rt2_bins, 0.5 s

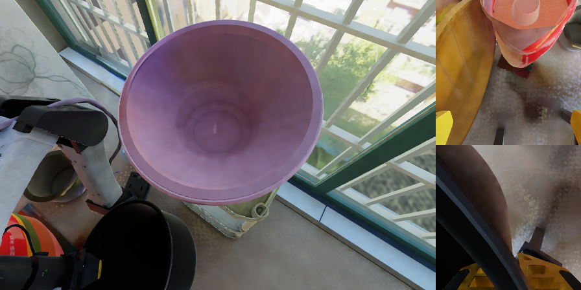R 2 -24 442, -37 8 -93, 92 19 -35, 5. L 249 72 633, 48 -14 -87, -26 -97 1, 94. Camera -270 -53 958, -3 -46 -89, -100 6 0

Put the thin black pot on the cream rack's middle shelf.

0 94 116 113 118 111 166 255 128 128 128 128 128 128 0
